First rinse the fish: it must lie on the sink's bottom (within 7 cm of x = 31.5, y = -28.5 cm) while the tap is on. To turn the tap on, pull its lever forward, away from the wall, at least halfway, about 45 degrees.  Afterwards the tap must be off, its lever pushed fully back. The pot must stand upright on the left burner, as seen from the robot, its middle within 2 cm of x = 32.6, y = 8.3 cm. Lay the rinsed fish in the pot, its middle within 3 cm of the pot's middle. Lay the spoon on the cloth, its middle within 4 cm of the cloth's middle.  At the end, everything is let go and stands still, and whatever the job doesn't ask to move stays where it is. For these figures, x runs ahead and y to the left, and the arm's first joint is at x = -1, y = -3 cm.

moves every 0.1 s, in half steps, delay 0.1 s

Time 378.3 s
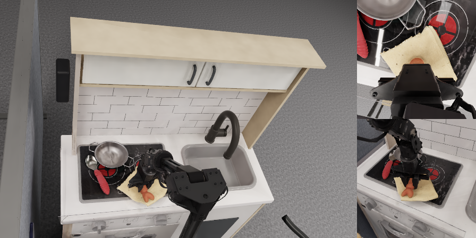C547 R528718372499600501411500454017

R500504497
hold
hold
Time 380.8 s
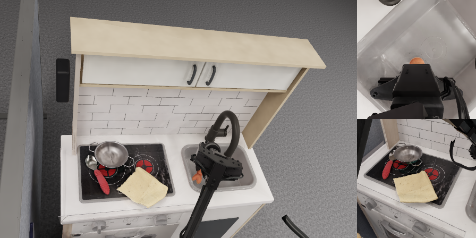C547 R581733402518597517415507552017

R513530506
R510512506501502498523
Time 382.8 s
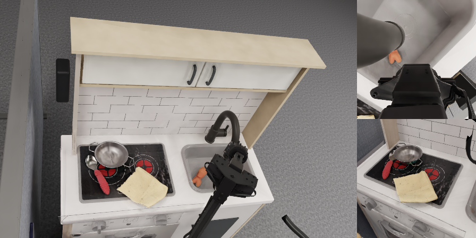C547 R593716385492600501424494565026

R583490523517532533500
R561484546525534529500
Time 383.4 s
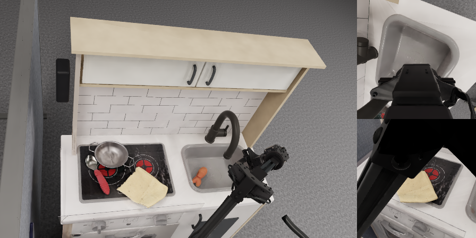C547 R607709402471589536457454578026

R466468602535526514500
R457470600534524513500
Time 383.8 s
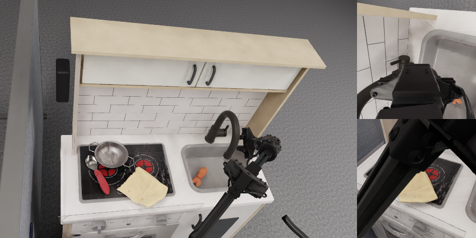C547 R602703422474574562479433571026

R465494562516510506500
R470512551507502504500
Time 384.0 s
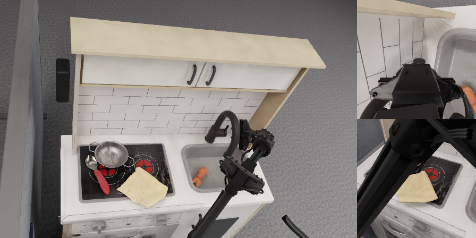C547 R599701429476569568483428567026

R477522536
R484522525
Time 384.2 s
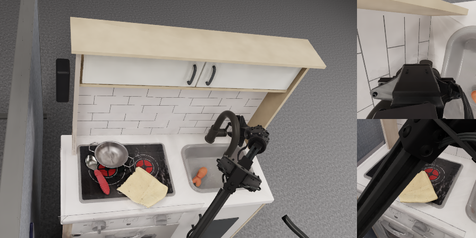C547 R598704432476569569484427567026

R487510518
R491500511
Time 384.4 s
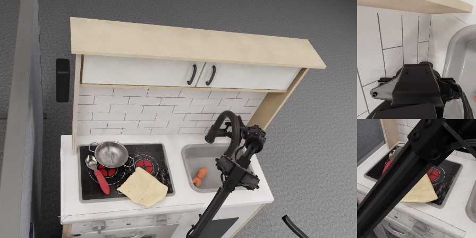C547 R597706434476569569484427567026

R493496505
R493496502
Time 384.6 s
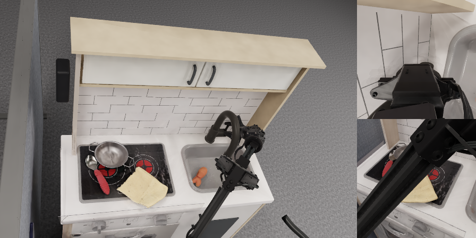C547 R597706434476568569484427567026

R495494503
R495496503
R495496503
R496496502
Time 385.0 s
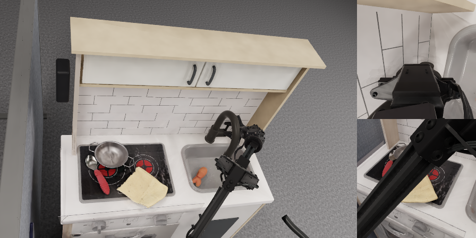C547 R597706434475568569484427567026

R497496500
hold
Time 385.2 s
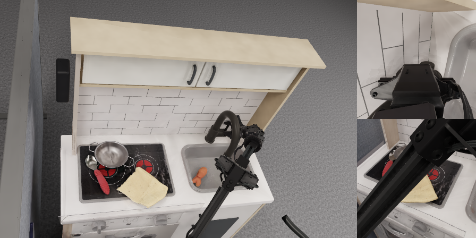C547 R596706434475568569484427567026

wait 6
R503512484
R509522468
R512528458
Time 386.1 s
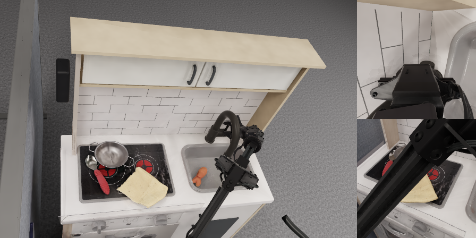C547 R596706433475567570485426565026

R515532452
R514534459
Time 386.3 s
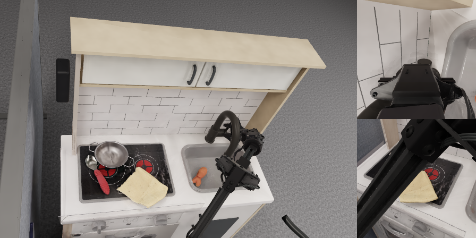C547 R596706430475565571484424563026

R511540465
R509532477
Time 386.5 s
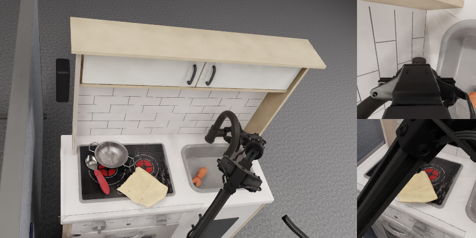C547 R597707428475565572483424562026

R508530481493502499500
R506520490
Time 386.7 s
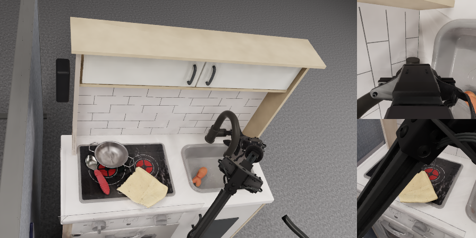C547 R597710427475566571484425564026

R505514491
R506514490
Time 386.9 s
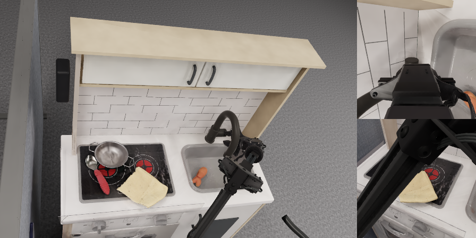C547 R597710427475566571484425564026

R505514491
R504512493
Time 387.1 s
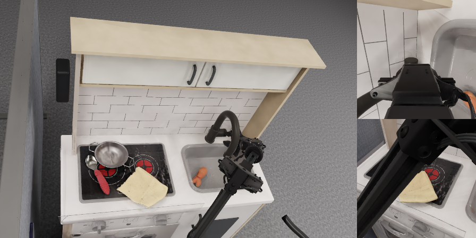C547 R597710427475566571484425564026

R504510495
R504508495
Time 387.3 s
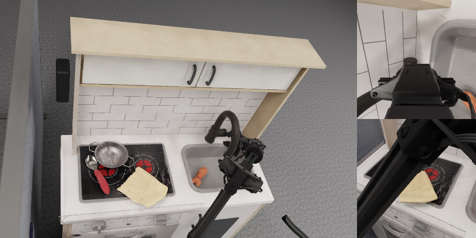C547 R597711426475567570484426565026

R503504497
R501502498
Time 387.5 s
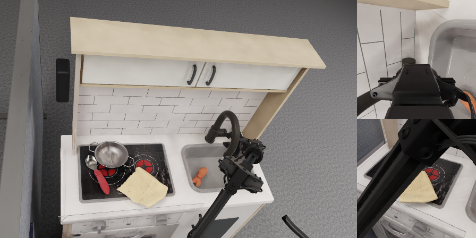C547 R597711426475567570484426565026

hold
hold
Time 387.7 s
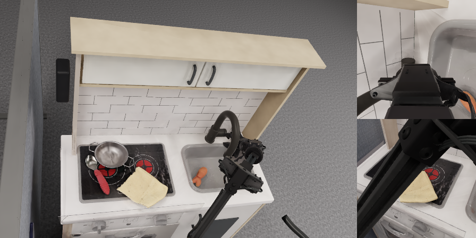C547 R597711426475567570484426565026

R497484510
R493464520
R488456529502500501494
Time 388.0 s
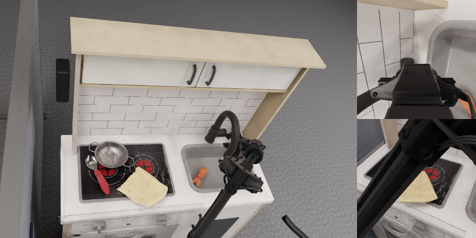C547 R598712426476569568484428567026

R482448537503498500494
R479452540
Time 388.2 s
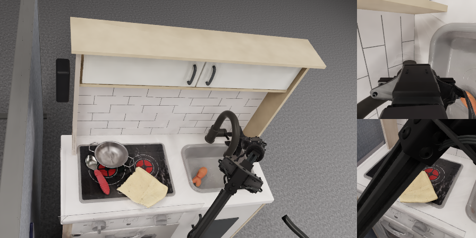C547 R599709427478570568486429569020

R475456545506498500500
R474462546507496501500
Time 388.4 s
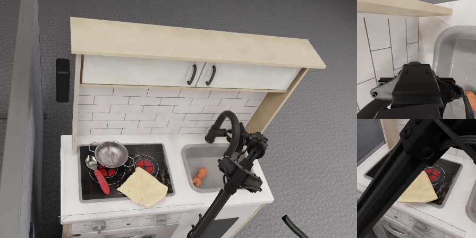C547 R600706430479570568486429569020

R471470544506494500500
R473478529504494501500
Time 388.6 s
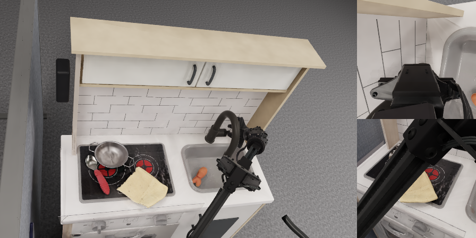C547 R599704433479569569486428568020

R473480519504494501500
R477484515503494503500
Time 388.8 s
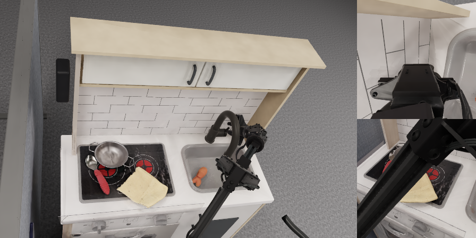C547 R599704433479569569486428568020

R477484515503494503500
R476484513
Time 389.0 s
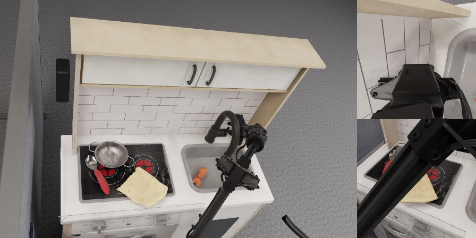C547 R599704434478569569485428568020

R477484512
R480486512
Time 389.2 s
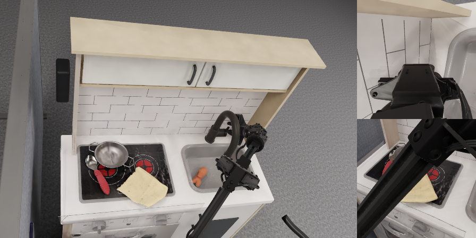C547 R598704434478569569485428568020

R485490508
R489490507
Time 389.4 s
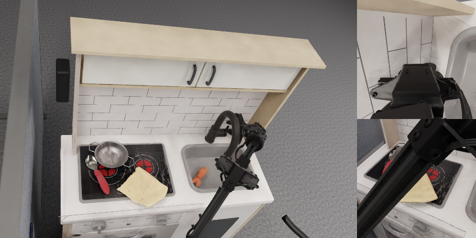C547 R597703435477569569485428567020

R495496503
R496498502
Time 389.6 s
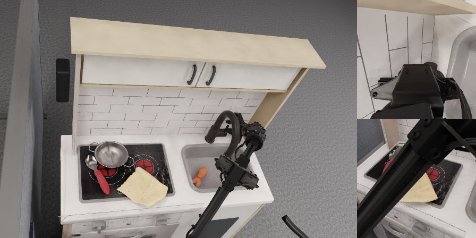C547 R597703435477569569485428567020

R496498502
R496498502
R496502502
hold
R508490481500500500505
R517482462500500500505
R530490437501486496500
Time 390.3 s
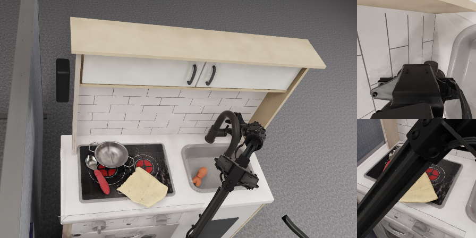C547 R594702434474568568485427567024

R554504412502474491500
R564522391500470494500
